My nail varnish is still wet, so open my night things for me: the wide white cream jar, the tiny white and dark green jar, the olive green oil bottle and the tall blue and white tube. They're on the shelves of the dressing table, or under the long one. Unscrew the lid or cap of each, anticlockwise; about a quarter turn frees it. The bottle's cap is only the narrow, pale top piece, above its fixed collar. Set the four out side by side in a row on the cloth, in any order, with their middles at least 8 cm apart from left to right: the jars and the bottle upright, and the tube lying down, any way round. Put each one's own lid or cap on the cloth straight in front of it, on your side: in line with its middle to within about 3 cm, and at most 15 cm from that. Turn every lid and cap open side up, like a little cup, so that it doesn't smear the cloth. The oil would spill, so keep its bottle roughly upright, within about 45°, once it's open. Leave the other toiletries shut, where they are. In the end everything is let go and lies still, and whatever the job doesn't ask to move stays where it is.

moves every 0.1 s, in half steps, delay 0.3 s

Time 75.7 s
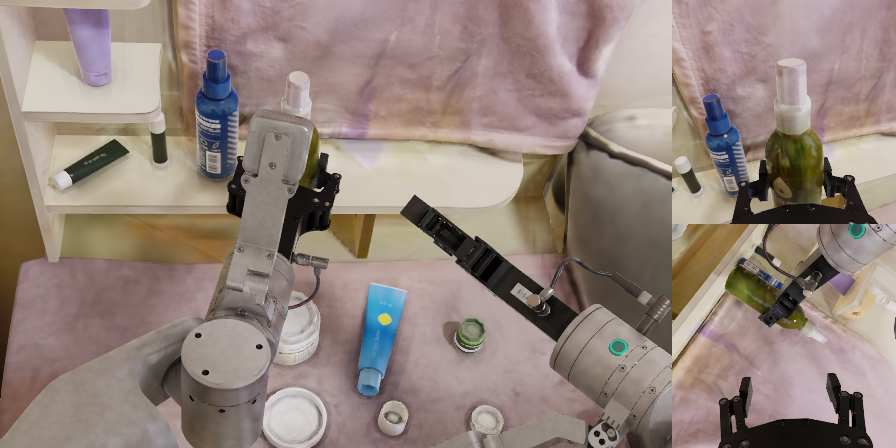C550 R529637366435512575441430459071e645597315 L504650390517516597598499482046e438618272

R488482499513496487500 L507484475502508500490
R484470498515496490490 L507482475502510498490
R480460496519494488490 L507480475502510498490
R472450495526494485482 L505482474502508500490
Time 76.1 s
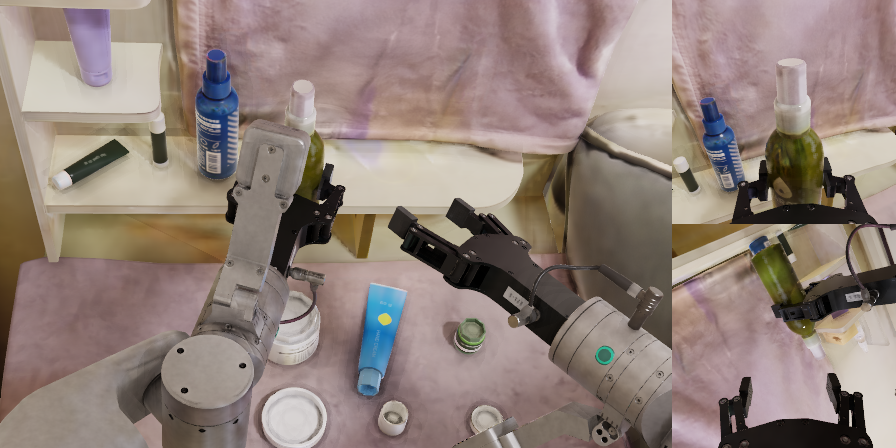C550 R528636367434510575430456444071e641589320 L505648385523516596597500477046e434615268

R470442497530494483487 L507484475502508500490
R465446492528492483485 L507484475502508498490
R465456492526494485491 L506484479502508498490
R469468491519494488495 L506486485502506498490
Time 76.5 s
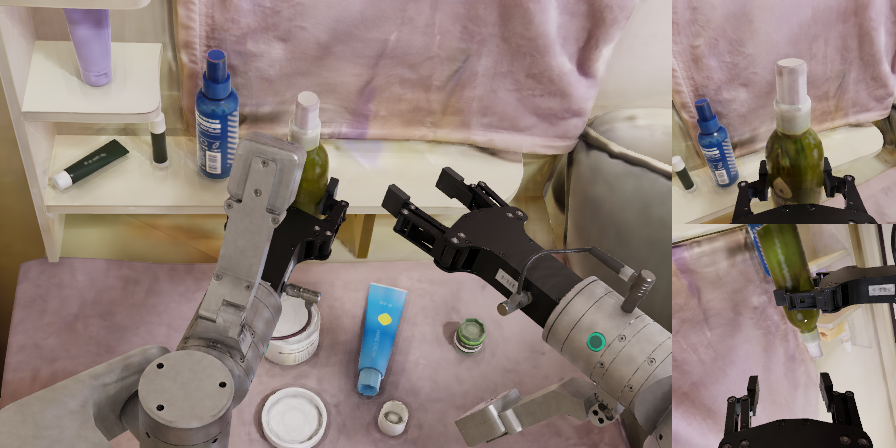C550 R525628367433505574427474436052e639585322 L506646379529516595596500471046e432611265

R471480491515496492500 L503486488
R475484493513498493500 L503488488502504500490
R475490491509496493500 L503488490
R479490492509496495500 L503488492502504498490
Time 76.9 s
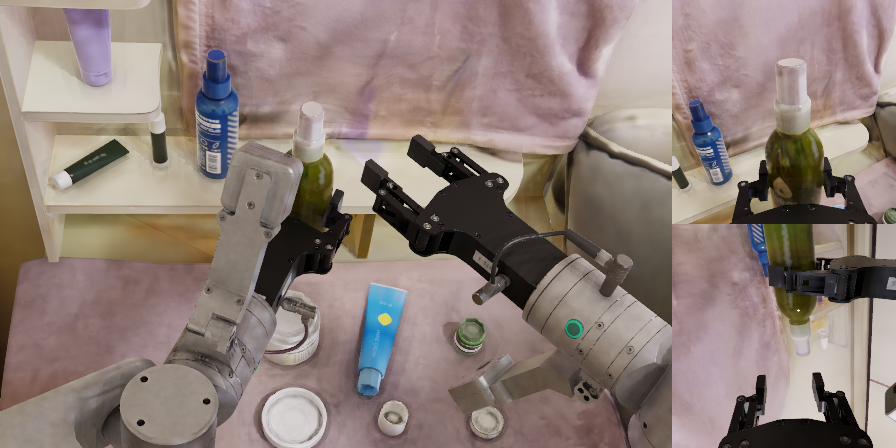C550 R520622367431500573428488432044e635581325 L506645376532515593595500468046e430609263

R483488494508498497500e490502503 L505488494
R488494495 L502492496
R489496493502498498500 L502490496
R485496492504498496500 L502490496502502500490
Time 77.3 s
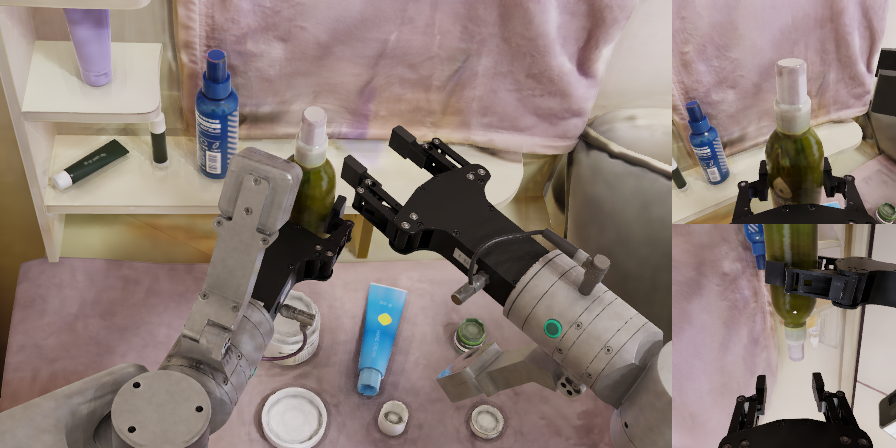C550 R515620366430498572428497430044e631580326 L507644374534515593594500465046e429607262

R483494492506498497500 L502488496
R488494495 L502490498
R494496495 L502490500
R496496496 L502492500
